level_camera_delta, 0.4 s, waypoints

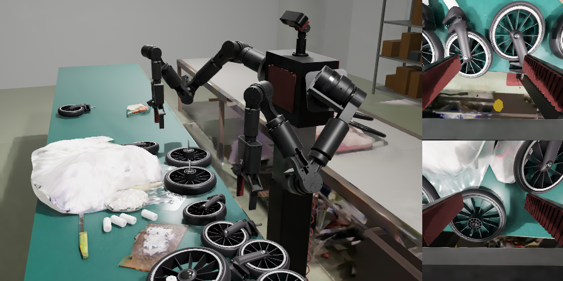R -256 708 2152, 1 100 0, -34 1 94, 86. L 113 699 1324, -4 100 0, -35 -1 94, 86. Camera 897, 0 34 94, 100 0 0

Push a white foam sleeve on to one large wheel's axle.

R500500500 L474510518506506504500
